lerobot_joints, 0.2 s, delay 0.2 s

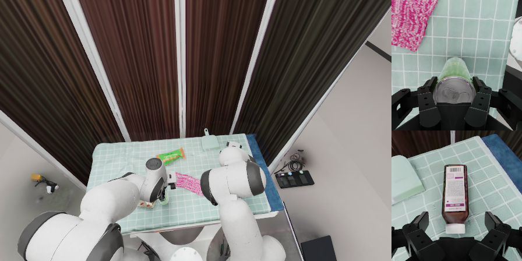R joints 39 37 -48 -129 -49 198 29, 631 -267 89, 56 -16 -81, -28 -96 0, 85. L joints -10 -13 -7 -164 -3 151 19, 343 151 127, 0 0 -100, -98 -21 0, 53. Camera -50 -20 1161, 64 0 -77, 2 -100 2
{"right_j1.pos": 39.2, "right_j2.pos": 37.4, "right_j3.pos": -47.8, "right_j4.pos": -129.1, "right_j5.pos": -48.9, "right_j6.pos": 198.1, "right_j7.pos": 29.1, "right_grip.pos": 100, "left_j1.pos": -10.3, "left_j2.pos": -12.9, "left_j3.pos": -6.6, "left_j4.pos": -163.6, "left_j5.pos": -3.3, "left_j6.pos": 150.6, "left_j7.pos": 19.3, "left_grip.pos": 63}

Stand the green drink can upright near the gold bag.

{"right_j1.pos": 39.2, "right_j2.pos": 37.4, "right_j3.pos": -47.8, "right_j4.pos": -129.1, "right_j5.pos": -48.9, "right_j6.pos": 198.2, "right_j7.pos": 29.1, "right_grip.pos": 100, "left_j1.pos": -10.2, "left_j2.pos": -11.3, "left_j3.pos": -6.7, "left_j4.pos": -163.8, "left_j5.pos": -3.2, "left_j6.pos": 152.4, "left_j7.pos": 19.1, "left_grip.pos": 15}
